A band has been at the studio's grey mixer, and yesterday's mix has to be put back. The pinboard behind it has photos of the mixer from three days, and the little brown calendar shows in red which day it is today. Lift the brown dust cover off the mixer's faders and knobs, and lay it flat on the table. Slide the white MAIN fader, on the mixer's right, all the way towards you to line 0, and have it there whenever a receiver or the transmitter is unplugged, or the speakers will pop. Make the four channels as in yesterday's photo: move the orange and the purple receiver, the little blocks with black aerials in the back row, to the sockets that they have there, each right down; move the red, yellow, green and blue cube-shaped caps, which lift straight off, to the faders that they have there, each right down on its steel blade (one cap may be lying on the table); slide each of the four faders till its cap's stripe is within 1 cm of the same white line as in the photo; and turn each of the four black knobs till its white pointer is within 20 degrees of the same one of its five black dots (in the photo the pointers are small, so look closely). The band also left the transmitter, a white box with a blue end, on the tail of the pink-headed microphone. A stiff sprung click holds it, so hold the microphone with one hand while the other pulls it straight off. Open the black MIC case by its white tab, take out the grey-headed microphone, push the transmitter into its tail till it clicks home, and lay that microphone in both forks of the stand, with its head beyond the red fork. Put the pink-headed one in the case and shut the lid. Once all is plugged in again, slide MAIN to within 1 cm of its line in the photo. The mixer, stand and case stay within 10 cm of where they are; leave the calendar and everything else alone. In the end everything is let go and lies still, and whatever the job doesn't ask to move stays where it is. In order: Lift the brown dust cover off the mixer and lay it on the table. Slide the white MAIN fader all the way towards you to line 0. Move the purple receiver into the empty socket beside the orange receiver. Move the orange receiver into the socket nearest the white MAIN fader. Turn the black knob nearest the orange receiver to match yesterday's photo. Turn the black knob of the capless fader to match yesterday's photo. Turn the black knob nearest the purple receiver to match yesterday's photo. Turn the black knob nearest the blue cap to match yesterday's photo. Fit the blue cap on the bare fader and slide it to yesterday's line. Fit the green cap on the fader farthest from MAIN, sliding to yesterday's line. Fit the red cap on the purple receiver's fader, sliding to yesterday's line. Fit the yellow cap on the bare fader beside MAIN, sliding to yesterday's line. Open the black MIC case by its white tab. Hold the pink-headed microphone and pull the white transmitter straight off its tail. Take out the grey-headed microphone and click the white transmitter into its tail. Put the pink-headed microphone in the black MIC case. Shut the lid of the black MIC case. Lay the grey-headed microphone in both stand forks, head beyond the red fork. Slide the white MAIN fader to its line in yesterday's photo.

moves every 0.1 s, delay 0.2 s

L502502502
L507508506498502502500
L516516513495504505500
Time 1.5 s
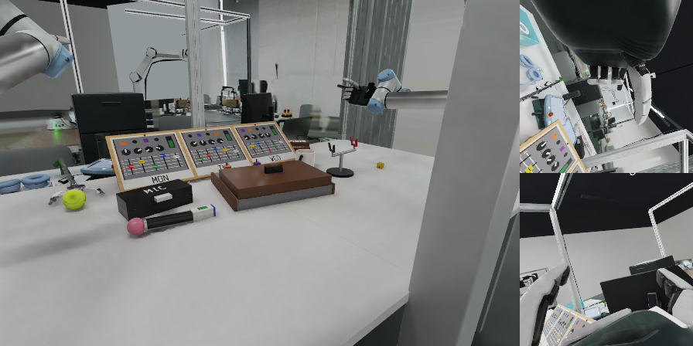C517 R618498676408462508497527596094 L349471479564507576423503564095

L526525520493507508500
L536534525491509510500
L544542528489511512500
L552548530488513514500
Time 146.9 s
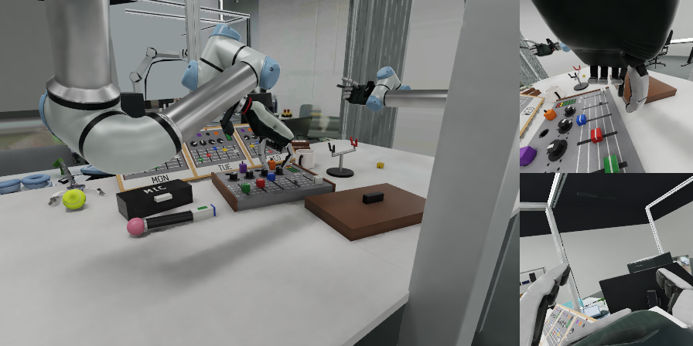C517 R616503674406469512501533595094 L513562466500600500592500540044

R489568479489505486500
R491574473487506483500
R495579466487506481500
R498581459487506479500
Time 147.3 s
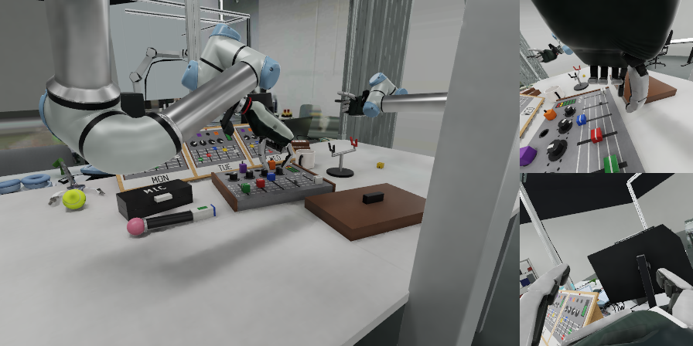C517 R612524668403486521513543589094 L513562466500600500592500540044

R503580453487505477500
R509578447487505475500
R515574441488505474500
R520568436489504473500
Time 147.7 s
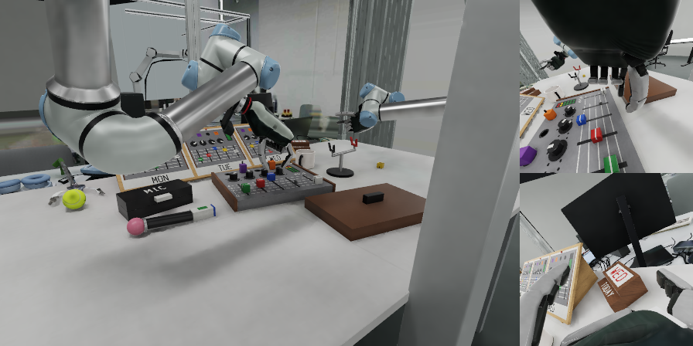C517 R614557649407523528536551578094 L513562466500600500592500540044

R525559434490503472500
R529551432490502471500
R532542432491501470500
R534532434492500470500
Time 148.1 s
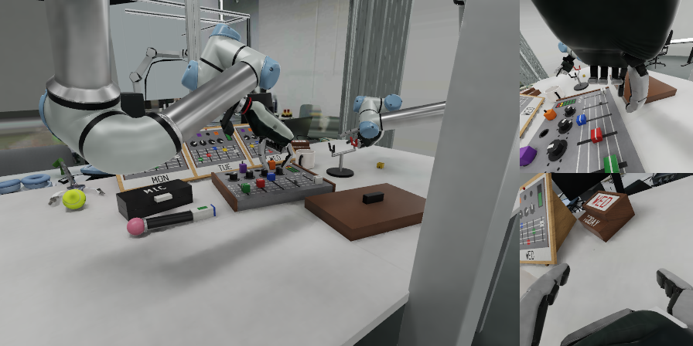C517 R623578624423558526556543570094 L513562466500600500592500540044

R535523437494499471500
R535514441495499473500
R533507446496498474500
R531500452496497476500
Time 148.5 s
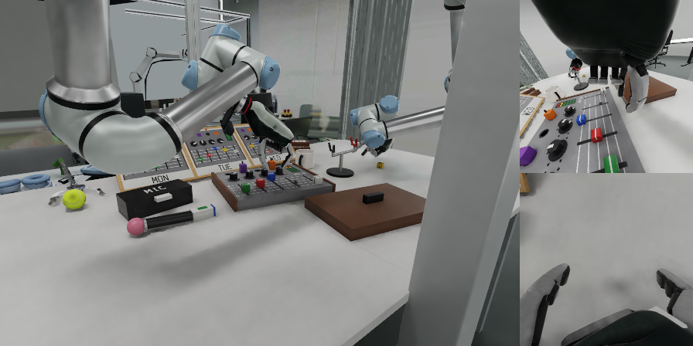C517 R634586604446581521568528568094 L513562466500600500592500540045

R528496457497497477500
R524493463498497480500
R519492470499497483500
R514492477499497487500
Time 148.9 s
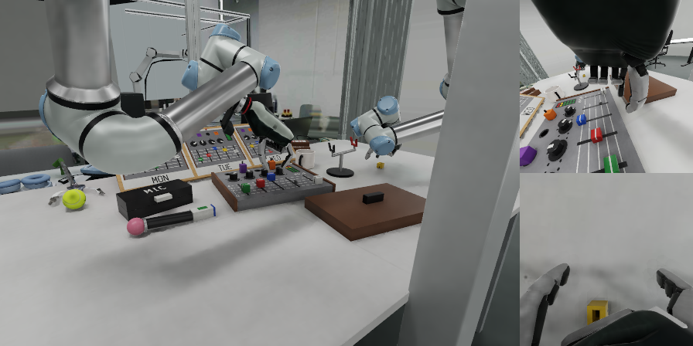C517 R646585586474595516571508570094 L513562466500600500592500540045

R512494483499498490500
R507496490499499494500
R504498496
hold
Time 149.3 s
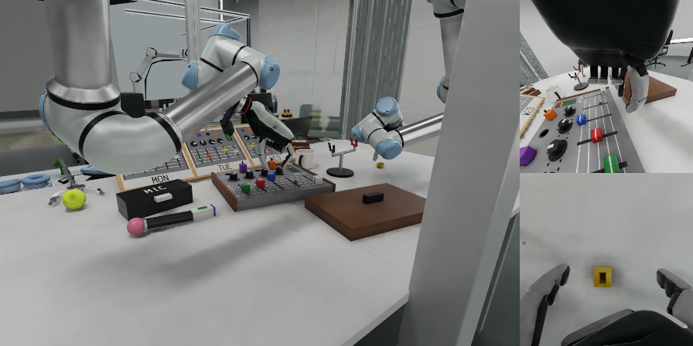C517 R649583581484598515570501572094 L513562466500600500592500540045

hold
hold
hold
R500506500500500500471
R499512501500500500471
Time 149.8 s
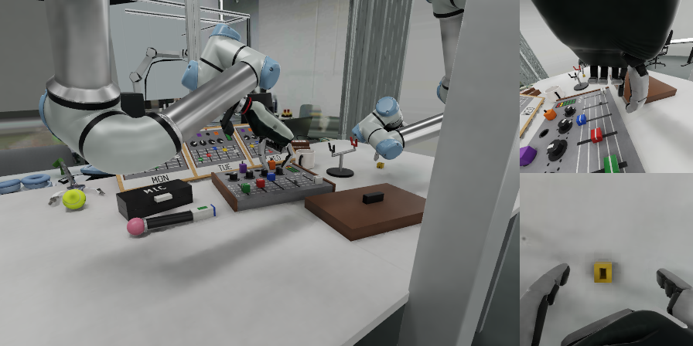C517 R650583580485598514570500572086 L513562466500600500592500540045

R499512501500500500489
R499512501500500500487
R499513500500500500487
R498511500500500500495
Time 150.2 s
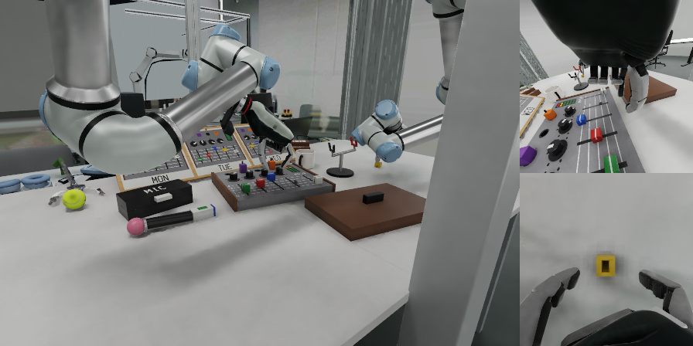C517 R650587581485598515570500572057 L513562466500600500592500540045

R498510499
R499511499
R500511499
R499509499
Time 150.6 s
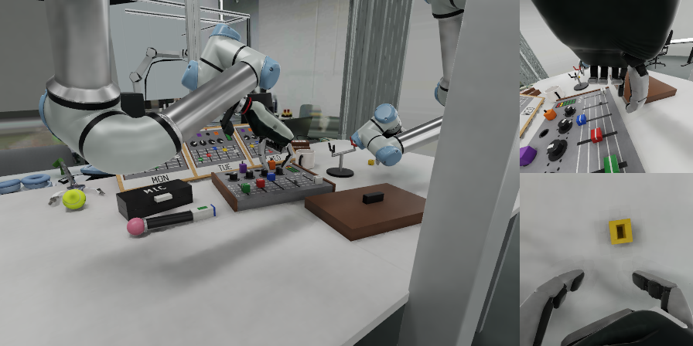C517 R650590581485598515570500571054 L513562466500600500592500540045

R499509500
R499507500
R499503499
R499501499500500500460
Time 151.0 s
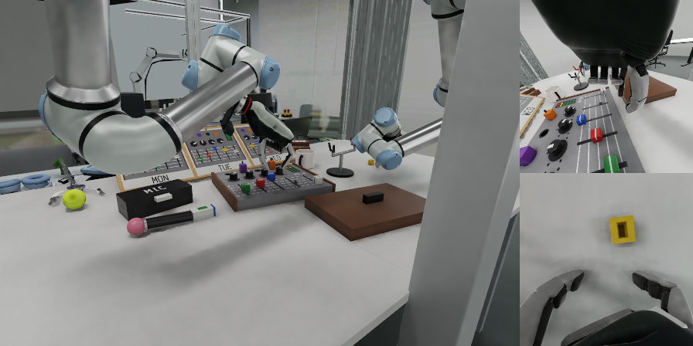C517 R650593581485598515570500571054 L513562466500600500592500540045

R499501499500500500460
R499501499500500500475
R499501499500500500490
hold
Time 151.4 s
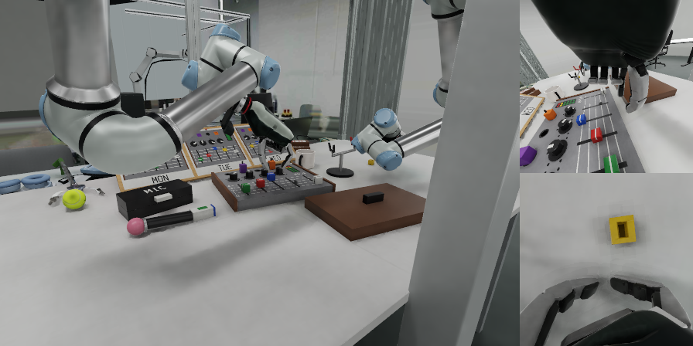C517 R649593581485598515570500571000 L513562466500600500592500540045

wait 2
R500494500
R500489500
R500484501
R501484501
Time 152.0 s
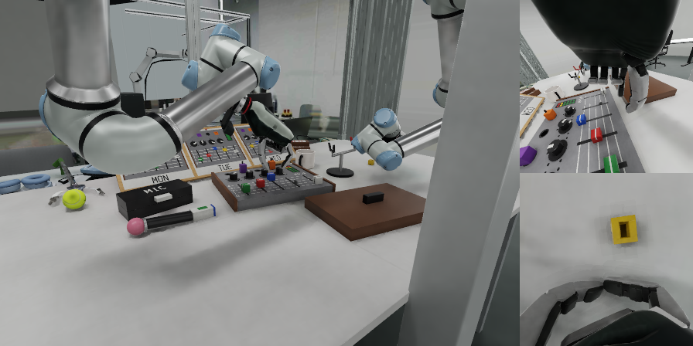C517 R649591580485598515570500571000 L513562466500600500592500540045

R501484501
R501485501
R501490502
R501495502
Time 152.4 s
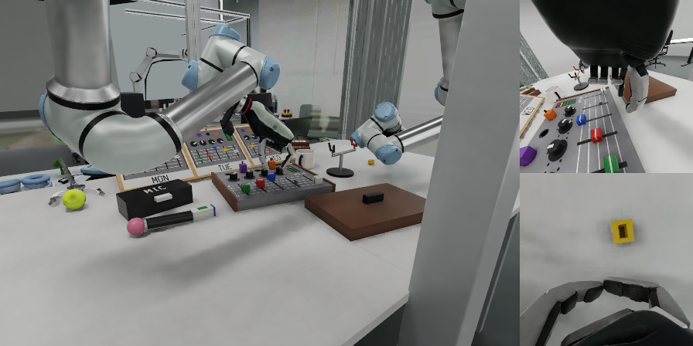C517 R649586580485598514570500571000 L513562466500600500592500540045

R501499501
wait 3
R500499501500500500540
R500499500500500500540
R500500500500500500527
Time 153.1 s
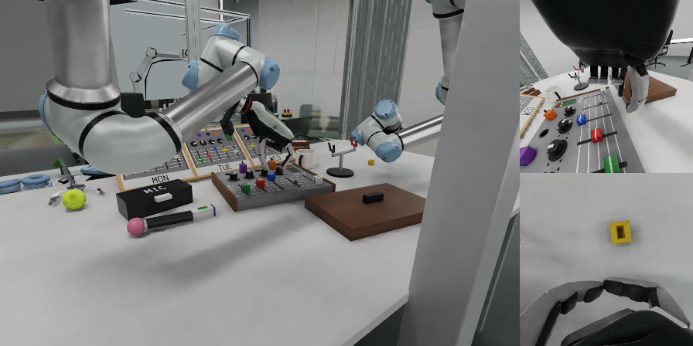C517 R649585581485598515570500571022 L513562466500600500592500540045

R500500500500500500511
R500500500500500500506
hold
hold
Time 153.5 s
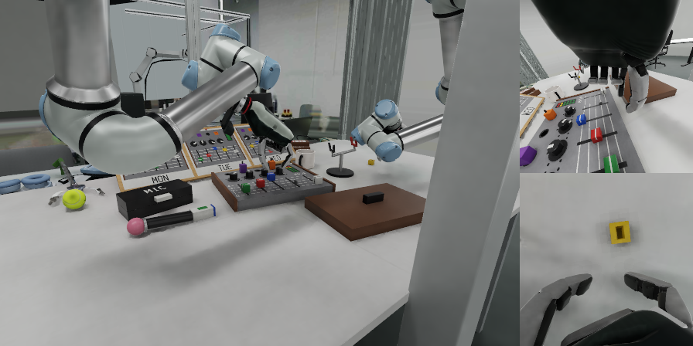C517 R649585581485598515570500571037 L513562466500600500592500540045

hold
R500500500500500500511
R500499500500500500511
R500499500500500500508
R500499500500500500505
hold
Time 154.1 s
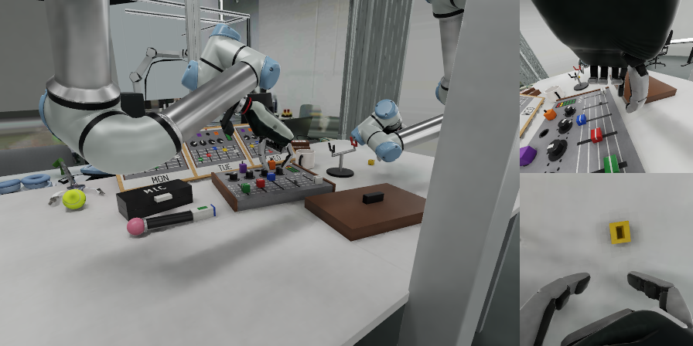C517 R649585581485598515570500571044 L513562466500600500592500540045

hold
R498500506501498501500
R495501511502496503500
R495502511502496503500
R495502510503496503500
R494502512503495504500
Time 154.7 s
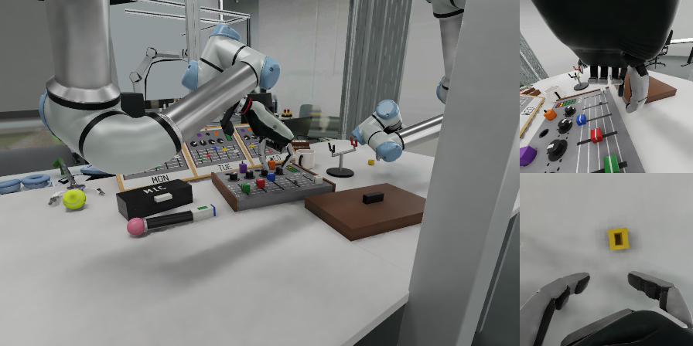C517 R648585584482597516567500574044 L513562466500600500592500540045

R495502510503496503500
R494502510502496503500
R494502511503496503500
R494502510502496503500
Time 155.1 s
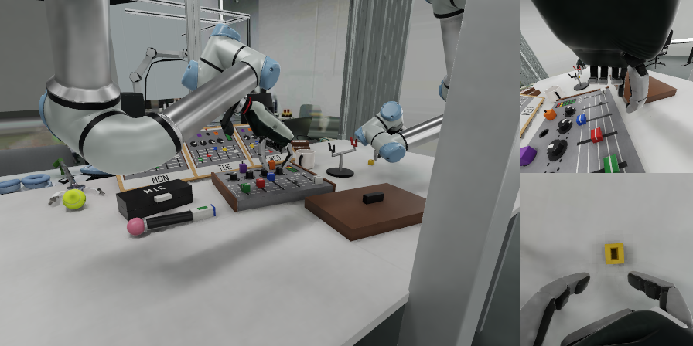C517 R646585587478596518564500577044 L513562466500600500592500540045

R495502511502496503500
R494503512502496504500
R496502511503496503500
R497505508502497502500
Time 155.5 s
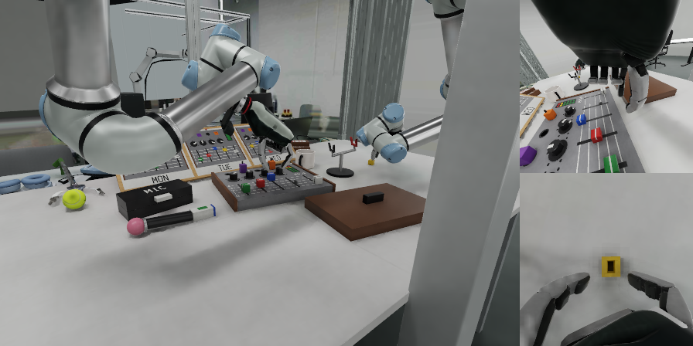C517 R644586592472594520559501581044 L513562466500600500592500540045

R496508507502497502500
R497513505
R499514502
R500512499
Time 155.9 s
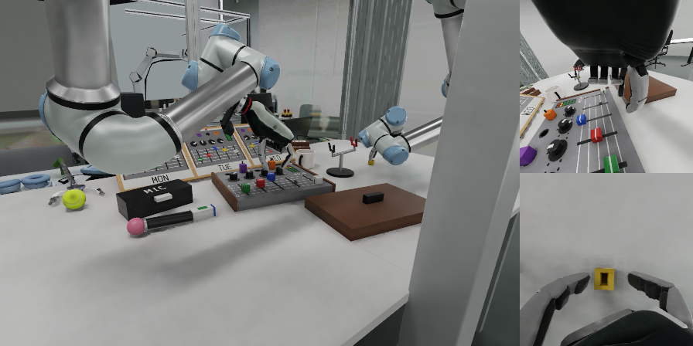C517 R643589595469593521556500583044 L513562466500600500592500540045

R498510499
R498510499
R498508499
R498504499
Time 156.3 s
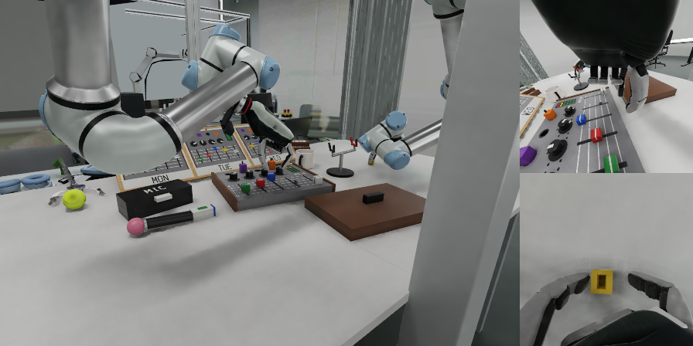C517 R643592595469593521556500583044 L513562466500600500592500540045

R498501499
R499501499500500500460
R499501499500500500460
R500501500500500500478
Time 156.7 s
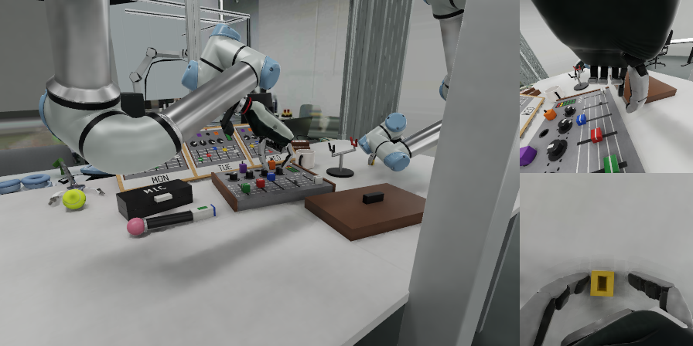C517 R643593595469593521556500583025 L513562466500600500592500540045

R500501500500500500481
R500501500500500500481
R500501500499500500481
R500495499
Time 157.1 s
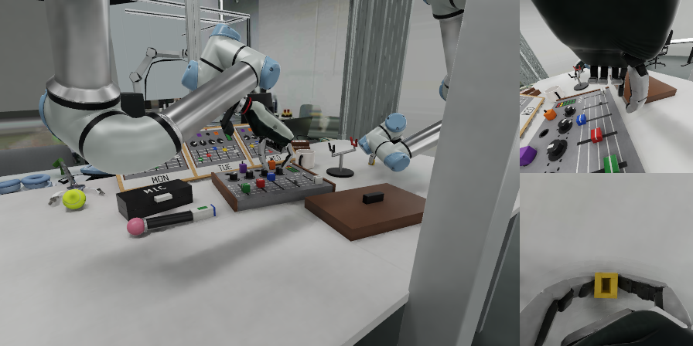C517 R643593595469593521556500583023 L513562466500600500592500540045

R500490499
R500485500
R502484501
R502484501
R502484501
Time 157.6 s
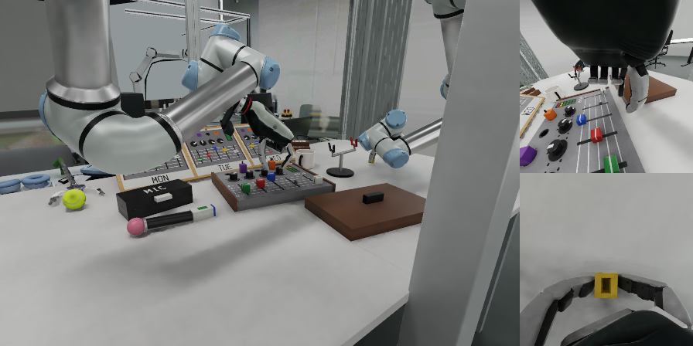C517 R642588594469593520556501583023 L513562466500600500592500540045

R502490501
R502495501
R502499500
hold
